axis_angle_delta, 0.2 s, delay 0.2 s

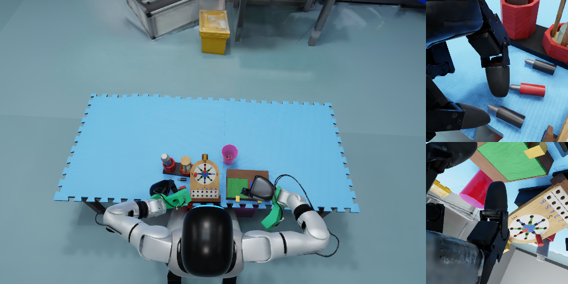R 234 -177 113, 36 10 -93, 9 99 14, 33, tips 5 65 126, 2 107 120, -42 46 51. L 258 143 22, 1 -42 -91, -100 -2 0, 19, tips -4 -75 127, -5 -101 122, -46 -48 60. Camera -132 -2 1105, 52 -1 -85, 1 -100 2

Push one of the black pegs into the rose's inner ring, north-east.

right position: 0.0 0.0 0.0; rotation: -0.93 0.37 -0.01 0.1; gripper: 3.9; thumb: 0.0 0.0 0.0; index: 0.0 -0.1 0.0
left position: -0.1 0.2 -0.3; rotation: 0.55 0.75 0.37 0.6; gripper: 1.8; thumb: 0.0 -0.1 0.0; index: 0.0 0.0 0.0
